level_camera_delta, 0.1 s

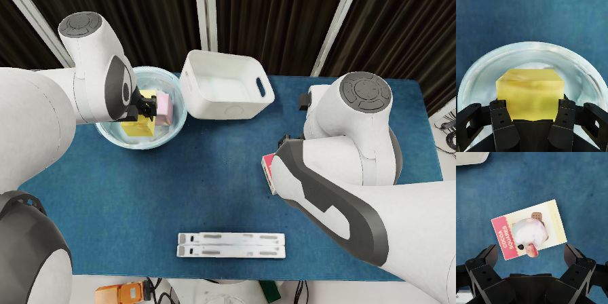R 189 693 285, 0 99 13, 100 0 -1, 85. L -228 729 396, 2 100 2, -100 2 -1, 53. Camera 859, 1 92 38, 100 -1 0

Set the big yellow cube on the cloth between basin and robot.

R500500500500500500499 L499457461498497502460
